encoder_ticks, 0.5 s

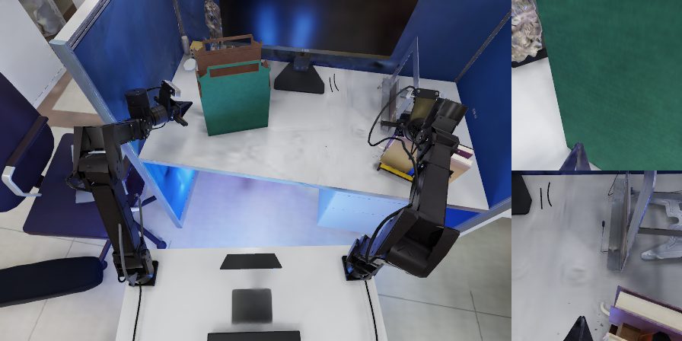R joints -31 71 63 -27 -17 -10, 359 -443 224, 80 -12 -59, -17 -98 -4, 0. L joints 4 118 74 21 47 19, 535 202 116, 65 -71 -28, -74 -68 2, 0. Camera -164 0 858, 50 -2 -86, -3 -100 1
1690,2860,2760,1739,1851,1939,0,2092,3391,2886,2285,2584,2268,0

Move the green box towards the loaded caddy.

1878,3030,2803,1896,1675,1870,0,2088,3387,2882,2290,2599,2277,0
